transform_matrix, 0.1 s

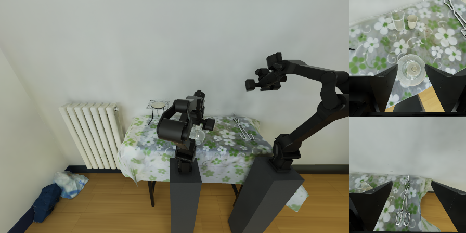R 351 -231 276, 74 0 -67, 1 -100 1, 86. L 212 136 99, 48 -24 -84, -45 -89 -1, 60. Camera -411 289 520, 87 -2 -49, -3 -100 0
right matrix: 0.667 0.005 0.745 0.351 0.011 -1.000 -0.003 -0.231 0.745 0.011 -0.667 0.276; gripper: 0.086
left matrix: 0.750 -0.450 0.484 0.212 -0.382 -0.893 -0.238 0.136 0.540 -0.006 -0.842 0.099; gripper: 0.060

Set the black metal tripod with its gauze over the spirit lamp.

right matrix: 0.667 0.006 0.745 0.351 0.012 -1.000 -0.003 -0.230 0.745 0.010 -0.667 0.277
left matrix: 0.749 -0.449 0.487 0.211 -0.381 -0.893 -0.239 0.138 0.543 -0.006 -0.840 0.129
